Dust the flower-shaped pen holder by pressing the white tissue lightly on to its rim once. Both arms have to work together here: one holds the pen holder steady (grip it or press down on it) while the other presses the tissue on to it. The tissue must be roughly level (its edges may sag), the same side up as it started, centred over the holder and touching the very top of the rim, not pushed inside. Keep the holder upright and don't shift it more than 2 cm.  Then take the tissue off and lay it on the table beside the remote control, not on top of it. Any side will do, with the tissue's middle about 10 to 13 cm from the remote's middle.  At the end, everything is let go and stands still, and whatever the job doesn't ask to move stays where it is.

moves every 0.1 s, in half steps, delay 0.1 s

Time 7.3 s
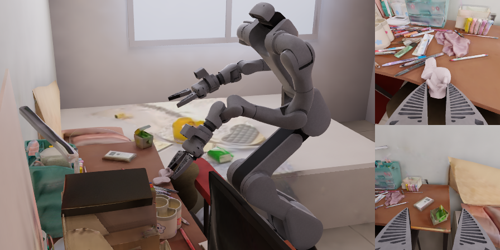C520 R477651758413536467465503594119e635601798 L477699658438567459444499583043e612648687

L500500500500500500507
hold
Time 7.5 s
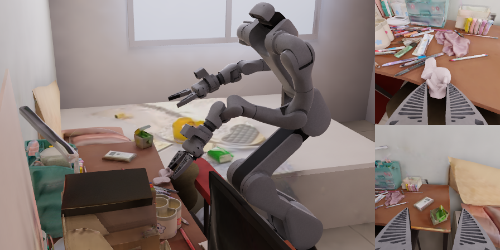C520 R477651758413536467465503594119e635601798 L477699658438567459444499583043e612648687

L500484500
L500470500
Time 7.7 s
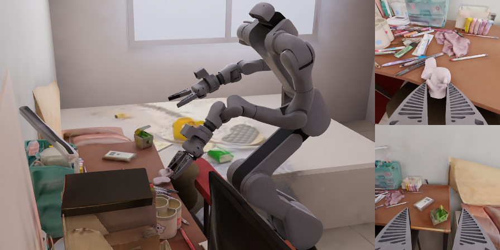C520 R477651758413536467465503594119e635601798 L477698658438567459444499583043e612648687

L499448502
L499432504
